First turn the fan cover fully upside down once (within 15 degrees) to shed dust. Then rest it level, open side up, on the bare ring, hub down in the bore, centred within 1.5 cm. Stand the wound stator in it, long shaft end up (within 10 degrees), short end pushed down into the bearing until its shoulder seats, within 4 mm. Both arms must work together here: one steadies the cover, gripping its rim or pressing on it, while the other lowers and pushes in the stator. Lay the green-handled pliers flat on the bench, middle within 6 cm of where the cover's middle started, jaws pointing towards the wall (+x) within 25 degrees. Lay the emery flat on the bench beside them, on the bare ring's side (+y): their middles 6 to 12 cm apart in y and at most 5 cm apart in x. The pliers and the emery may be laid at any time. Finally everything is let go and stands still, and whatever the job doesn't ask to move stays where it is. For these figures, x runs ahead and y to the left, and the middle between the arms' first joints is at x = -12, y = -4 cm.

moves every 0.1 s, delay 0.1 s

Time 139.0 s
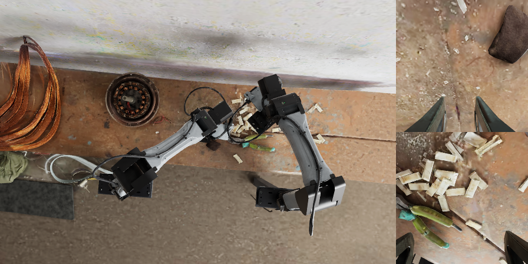C587 R560748275502600499574500567088 L508767262499600501484500401029

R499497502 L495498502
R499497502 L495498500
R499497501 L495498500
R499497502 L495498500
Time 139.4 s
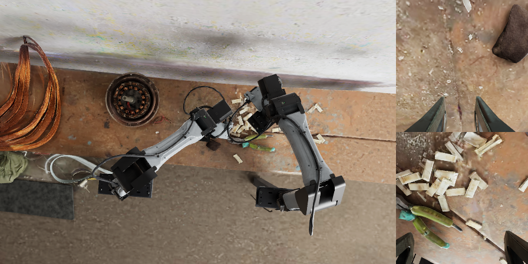C587 R560748275502600499574500567088 L507767263499600501485501401029

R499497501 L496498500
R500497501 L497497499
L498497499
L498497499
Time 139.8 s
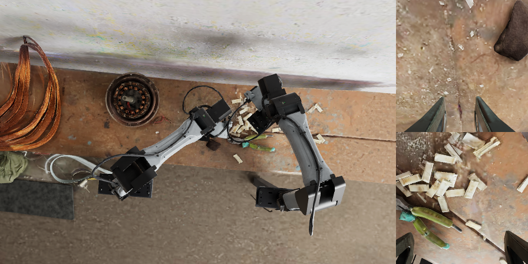C587 R560748276501600500574499567088 L507768263499600500486500401029

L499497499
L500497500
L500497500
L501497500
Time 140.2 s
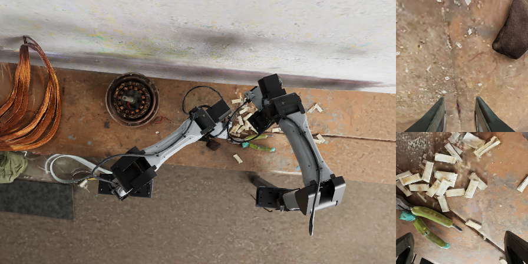C587 R560748276501600499574499567088 L506768263498600500486500401029

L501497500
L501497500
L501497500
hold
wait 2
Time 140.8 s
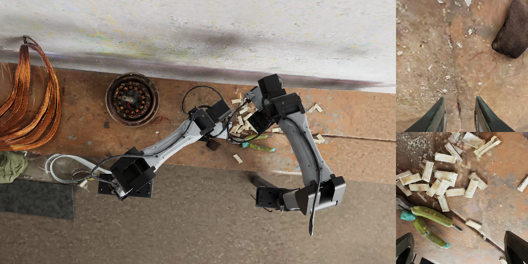C587 R560748276501600499575499567088 L506767263498600500486500401029

hold
L495496496498502503514
L489492491496505505500
L497480488497508504516
L509468488500511500509
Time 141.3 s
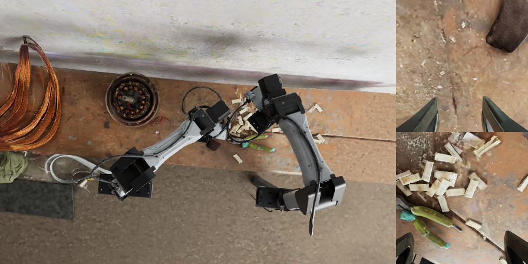C587 R560748276501600499575499567088 L504766261495600498484497401044

L526465483502515496524
L535468474503518495520
L535483468502520496510
L531496467502520498500
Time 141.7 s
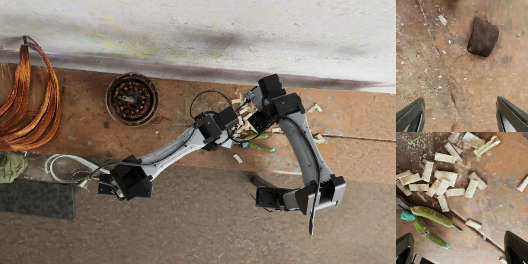C587 R560748276501600499575499567088 L511757256498600500471500404070

L520507475500516500500
L514513483500513501500
L508514492500508501500
L504515497500506502500
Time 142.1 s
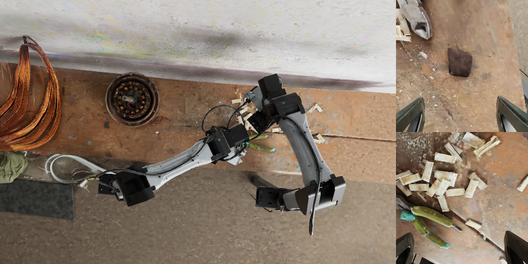C587 R560748276501600499575499567088 L517756247500600501456501410070

L502515499499504502500
L503513500499503502500
L503512500
L503512499
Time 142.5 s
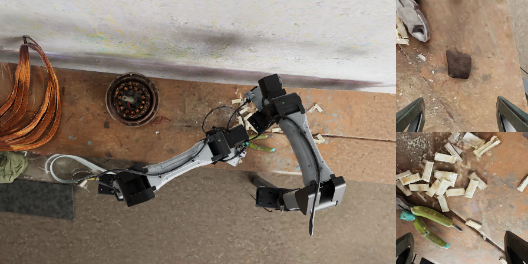C587 R560748276501600499575499567088 L517757246499600501454501411070

L503512499
L503512499
L503511499
L502507500
L501503500
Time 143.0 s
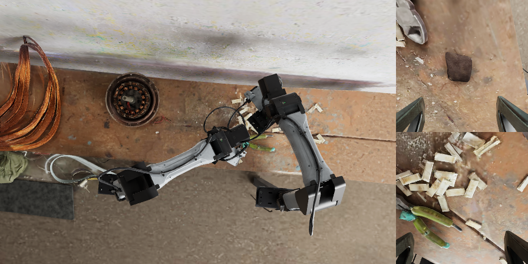C587 R560748276501600499575499567088 L517760247498600500453499412070

hold
hold
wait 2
L504502502501501498500
L509505503502501496500
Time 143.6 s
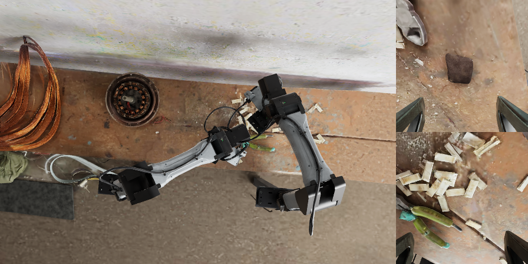C587 R560748276501600499575499567088 L518760247498600500453499412070

L508513503502502496496
L506520502501503497500
L503525501501503499494
L503527501
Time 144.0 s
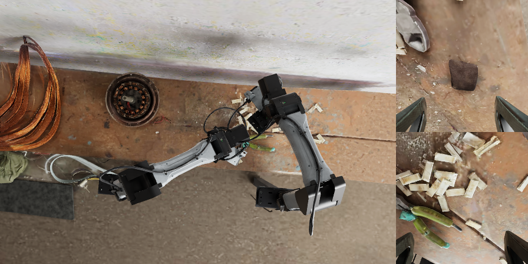C587 R560748276501600499575499567088 L519764247500600502451502413066

L502527500500501500495
L501526500
L500521500500500501500
L499518499
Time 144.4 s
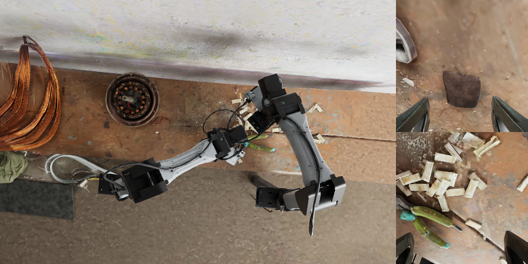C587 R560747276501600499575499567088 L518772247499600501450501413061

L501512500
L501509500
L501507501500500500492
L500508500500500501492
